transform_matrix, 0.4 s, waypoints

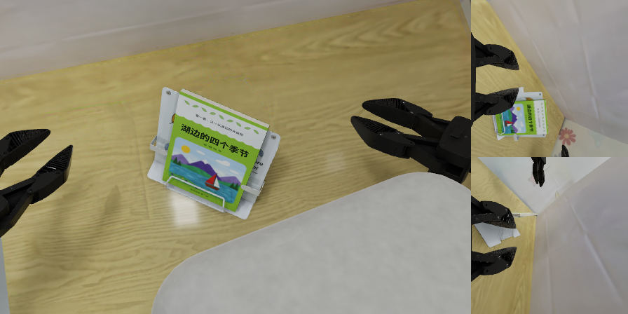R 334 -173 209, 57 75 -32, 61 -65 -44, 37. L 334 272 239, 66 -56 -51, -64 -77 2, 37. Camera 147 41 885, 21 -3 -98, -12 -99 0
right matrix: 0.544 0.612 0.574 0.334 -0.058 -0.655 0.754 -0.173 0.837 -0.443 -0.320 0.209; gripper: 0.037
left matrix: 0.399 -0.641 0.656 0.334 -0.315 -0.767 -0.559 0.272 0.861 0.016 -0.508 0.239; gripper: 0.037

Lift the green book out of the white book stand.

right matrix: 0.572 0.702 0.425 0.313 -0.148 -0.421 0.895 -0.104 0.807 -0.574 -0.137 0.193; gripper: 0.036
left matrix: 0.318 -0.764 0.562 0.315 -0.368 -0.645 -0.670 0.250 0.874 0.007 -0.486 0.238; gripper: 0.036
